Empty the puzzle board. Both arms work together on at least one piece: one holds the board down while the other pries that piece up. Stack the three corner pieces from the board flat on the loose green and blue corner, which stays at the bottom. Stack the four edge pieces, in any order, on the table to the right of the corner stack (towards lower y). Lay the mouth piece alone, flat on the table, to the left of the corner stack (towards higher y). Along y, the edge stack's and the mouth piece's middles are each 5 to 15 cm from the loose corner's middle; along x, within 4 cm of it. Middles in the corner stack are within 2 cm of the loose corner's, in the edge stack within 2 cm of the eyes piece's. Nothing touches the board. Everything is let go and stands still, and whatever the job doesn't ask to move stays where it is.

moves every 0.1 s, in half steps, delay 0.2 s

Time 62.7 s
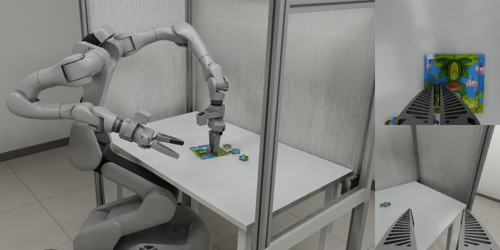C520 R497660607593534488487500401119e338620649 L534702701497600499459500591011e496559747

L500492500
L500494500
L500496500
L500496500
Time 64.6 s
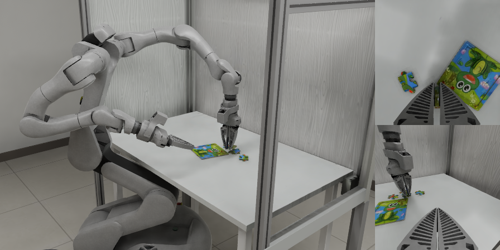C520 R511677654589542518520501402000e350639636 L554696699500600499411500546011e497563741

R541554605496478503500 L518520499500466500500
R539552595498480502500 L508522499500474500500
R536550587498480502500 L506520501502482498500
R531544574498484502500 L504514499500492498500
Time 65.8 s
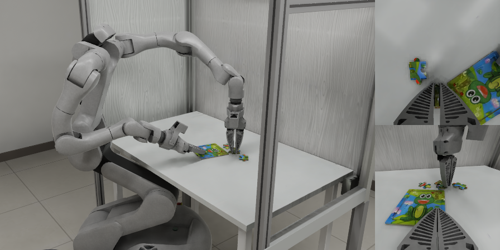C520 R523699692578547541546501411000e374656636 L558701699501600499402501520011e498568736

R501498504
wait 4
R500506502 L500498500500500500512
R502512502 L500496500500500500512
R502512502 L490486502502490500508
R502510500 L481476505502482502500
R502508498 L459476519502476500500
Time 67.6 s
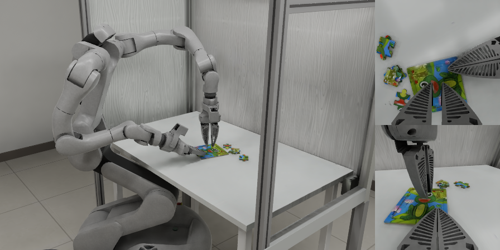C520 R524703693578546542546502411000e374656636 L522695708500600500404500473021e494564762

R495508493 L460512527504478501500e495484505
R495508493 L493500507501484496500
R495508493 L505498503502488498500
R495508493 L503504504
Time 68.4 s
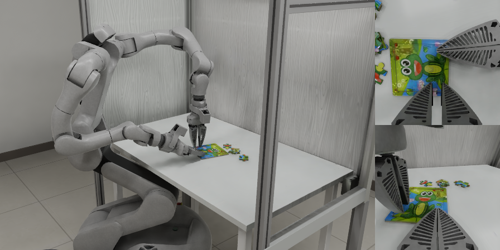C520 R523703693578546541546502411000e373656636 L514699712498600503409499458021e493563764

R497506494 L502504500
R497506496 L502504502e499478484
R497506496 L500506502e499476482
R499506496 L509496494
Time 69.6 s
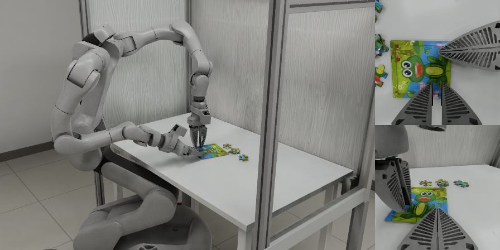C520 R523703693579546541546502411000e373656636 L514700712499600502409500458021e493557759

R500506498
R498504498
R498504498
R500506498
R500506498
R498504498
R498504498
R500506498
R500506498 L500504500
R498504498 L500506500500502500500
R498504498 L500508500
R500506498 L500508502
R500506498 L500508502
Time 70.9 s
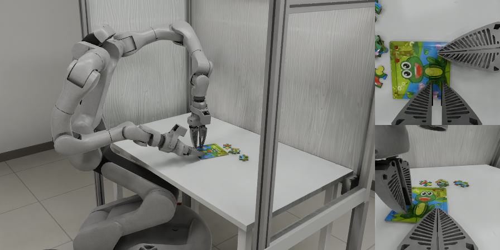C520 R523703693579546541546502411000e373656636 L514701712498600502409499459021e493557759

R498504498 L500506502
R498504498 L502506502e500490490
R500506498 L502506502e500490490
R500506498 L506500497
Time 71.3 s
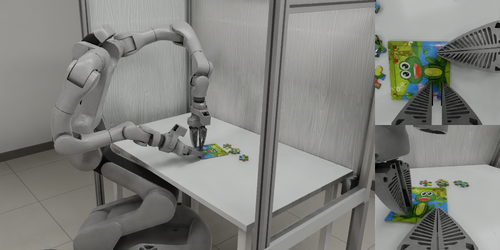C520 R523703693579546541546502411000e373656636 L513702712498600503409499459021e493558758

R498504498 L506500499
R498504498 L504500499
R498506498 L504500499
R498506498 L504500499
R498504498 L504500499
R498504498
R498506498
R498506498
R498504498
R498504500
R498506500
R498506500
R498504500 L502500500500500498487
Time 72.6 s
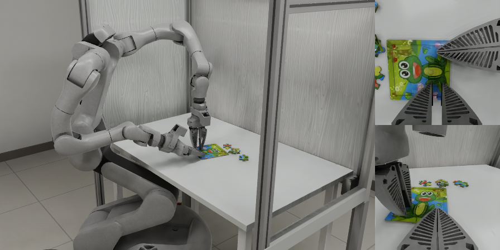C520 R523703692579546541546502411000e373656636 L514702712498600502409499459021e493557757

R498504500 L502500500500500498487
R498506500 L496500501
R498506500
R498504500
R498504500
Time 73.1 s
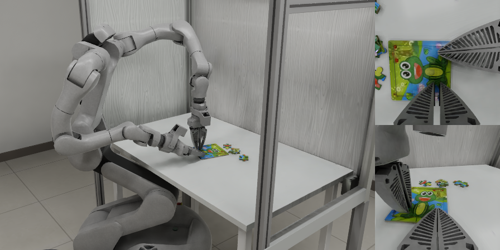C520 R523703692579546541546502411000e373656636 L514702712499600503409500459011e494557756

R498506500 L498498500505500503500
R498506500 L498494500507500505500
R498504500 L498490498511500506500
R498504500 L498488498516500507500
R498506500 L499488496517502507500
R498506500 L497490496516502507500e501488413
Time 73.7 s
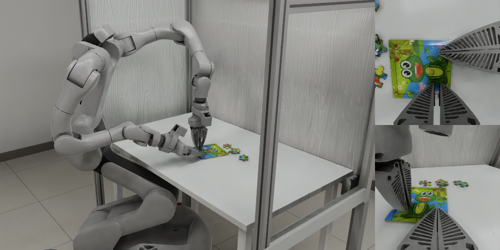C520 R523703692579546541546502411000e373656636 L515700712496599511409500458011e494555748

R498504500 L495488495511500506500e495482428
R498504500 L506482491507500503500
R498506500 L505488493
R498506500 L502496500
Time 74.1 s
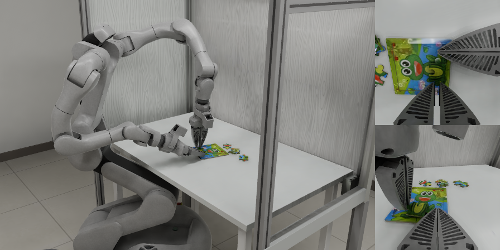C520 R523703692579546541546502411000e373656636 L514698711492598517409500458011e494554738

R498504500 L500498500
R498504500
R498506500
R498506500
R498504500
R498504500
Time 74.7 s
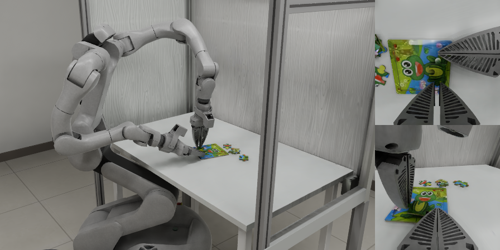C520 R523703692579546541546502411000e373656636 L514698711491598518409500458011e494553737

R498506500
R498506500
R498504500
R498504500
R498506500
R500498500 L510492496497508496500
R502490502 L519484495495514495500
R498476498 L542484485493516495500
R494462499 L567490476491518494500e494486487
R474446490 L590496470491520494500e496494474
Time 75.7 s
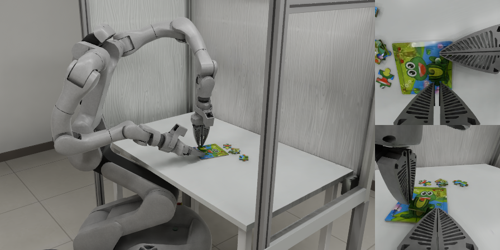C520 R523701691578547540545502411000e372655635 L521696710496599516405502468011e494552736

R452442482 L609496463490524492500
R436448471 L617502459488524492500
R427458466 L615510460488524492500
R430470470 L609512461488524492500
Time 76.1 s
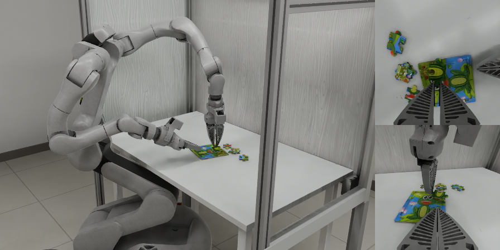C520 R515691687579546541545501411000e366652633 L541695705503599510402505482011e494553733

R437476477 L599512462491524494500
R455484486 L580514470491522494500
R469490495 L565518474491522494500e510542496
R486492500 L544520482493518495500
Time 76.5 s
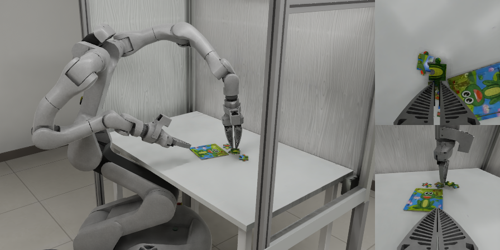C520 R504688681579547540545501411000e355645628 L562696699511599503401511498011e495560728

R495492505 L526520487493514497500
R501492506 L513518494494512499500
R501490506 L506516499496510499500
R501490506 L500512500
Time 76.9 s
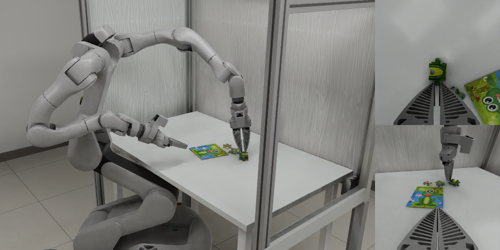C520 R502688680578548540545501411000e352642627 L569699696514599497401514509011e496564728

R501492506 L498508500
R501494504 L500504500
R501496504
hold
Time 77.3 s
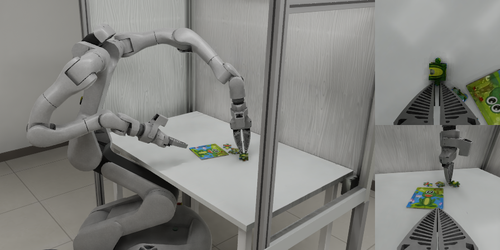C520 R502687681578547541546501411000e352642627 L569700696514599496402514511011e496565729

hold
hold
hold
hold
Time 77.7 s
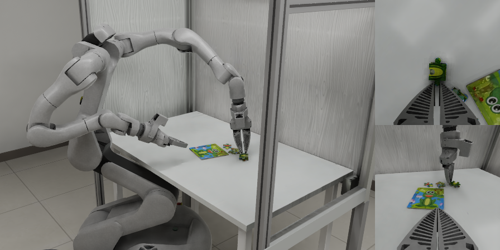C520 R502686681578547541546501411000e352642627 L569700696514599496402514511011e497565729

R500500500500498500540 L500498500500500500518
R500500500500500500540 L500496500500500500518
R501500496498500500540 L500484500500500500511
R502500498498500500540 L500472500
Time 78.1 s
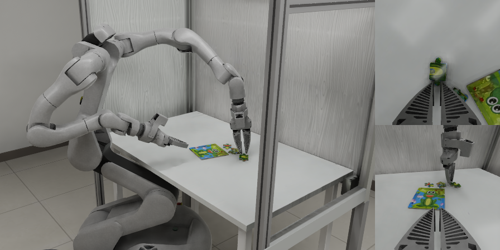C520 R502686681578547542546502411033e352643627 L569700696514599496402514511026e496564729

R502500498500500498540 L489452506
R500500500500500500540 L475438510
R498504498500500502540 L468428516
R498502500500500500532 L467426518
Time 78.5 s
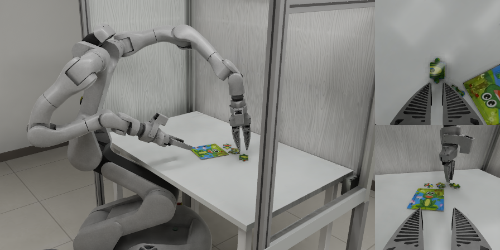C520 R502686681578547541546501411095e352643627 L565691697514599496402514512027e495557733

R500498500500500500517 L469438518
R500502500500500500506 L471450517
L476468514e488470535
L482478511e491482528
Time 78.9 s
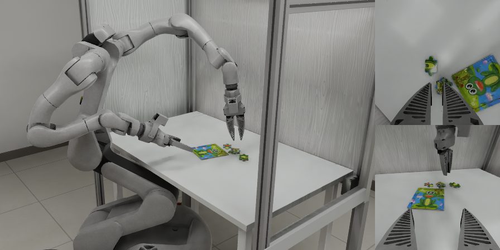C520 R502686681578547541546501411118e352643627 L559682700514599496402514512027e492548739

L491490508
L499494504
L500496502
L500496502
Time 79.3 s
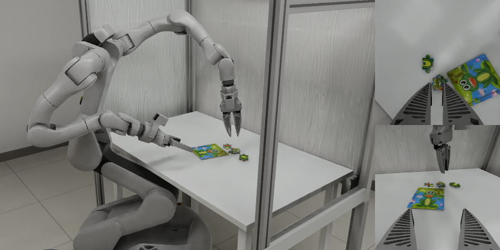C520 R502686681578547541546501411118e352643627 L557679701514599496402514511027e490544742

L500496502
L500496502
hold
hold
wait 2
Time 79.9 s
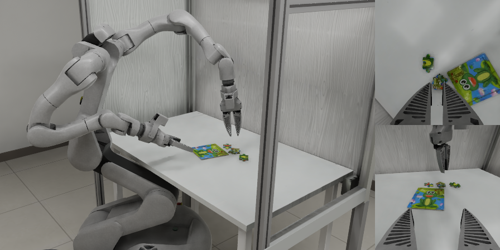C520 R502686681578547541546501411118e352643627 L557679701514599496402515511027e490544742

hold
hold
hold
hold
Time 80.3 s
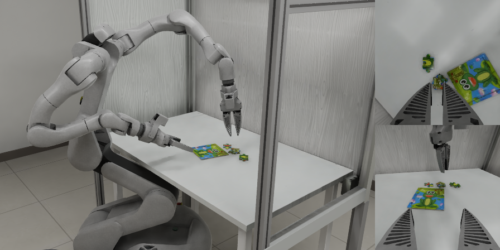C520 R502686681578547541546501411118e352643627 L557679701514599496402515511027e490544742

hold
hold
hold
hold
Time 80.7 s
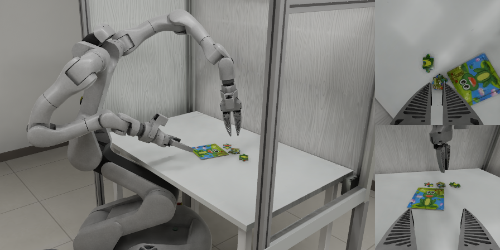C520 R502686681578547541546501411118e352643627 L557679701514599496402514511027e490544742

hold
hold
hold
hold
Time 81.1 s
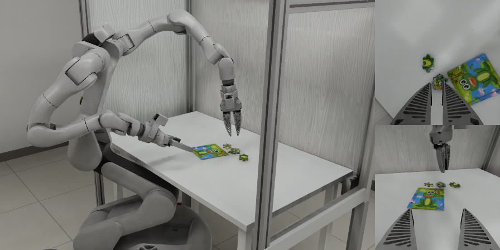C520 R502686681578547541546501411118e352643627 L557679701514599496402514511027e490544742

done
